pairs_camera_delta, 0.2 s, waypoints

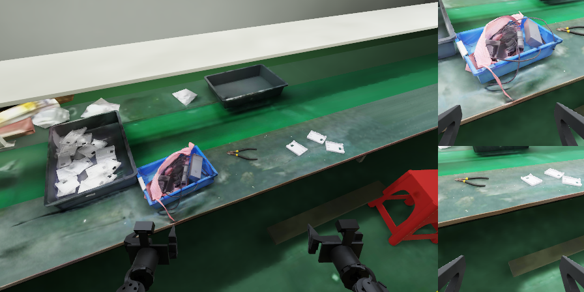R 314 242 640, 0 -39 92, 100 -3 -1, 89. L -182 250 643, 1 -37 93, 100 0 -1, 89. Base. Camera 808, 0 -71 -70

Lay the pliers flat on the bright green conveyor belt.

base forward=+10 left=-3 turn_left=+0.3
